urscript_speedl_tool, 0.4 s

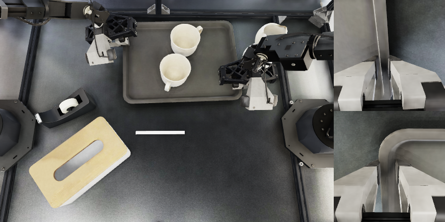R 236 664 273, 3 100 0, -100 3 -3, 15. L -119 659 417, 34 93 15, -94 34 1, 9. Camera 691, 2 96 28, 100 -2 0

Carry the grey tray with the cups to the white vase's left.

speedl(in_tool([0.000, -0.001, 0.002, 0.00, 0.00, 0.01]), a=5) # right
rq_move(255) # right
speedl(in_tool([0.003, -0.002, 0.000, 0.00, 0.00, 0.00]), a=5) # left
rq_move(255) # left
